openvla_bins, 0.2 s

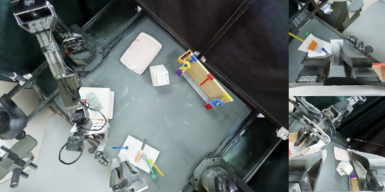R -83 200 509, -41 -81 42, 55 -59 -59, 41. L -182 192 681, 24 77 59, -95 7 30, 13. Camera 885, 0 -14 -99

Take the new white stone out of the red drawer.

128 128 128 128 128 128 177 136 126 115 104 143 128 0
